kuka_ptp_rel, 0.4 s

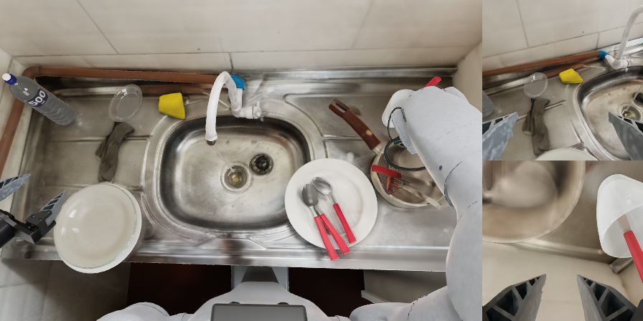R joints -113 86 77 -114 46 6 30, 405 -405 164, 26 -52 -81, 93 36 7, 27. L joints 3 52 -23 -124 -75 41 -52, 253 403 285, 76 -29 -58, -37 -93 -1, 83. Camera 157 1 837, 26 5 -97, 0 -100 -6

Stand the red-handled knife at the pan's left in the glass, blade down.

R: PTP_REL {A1 2.67, A2 -15.50, A3 -8.77, A4 5.88, A5 21.24, A6 -20.00, A7 14.13}
R: GRIP(26.8)
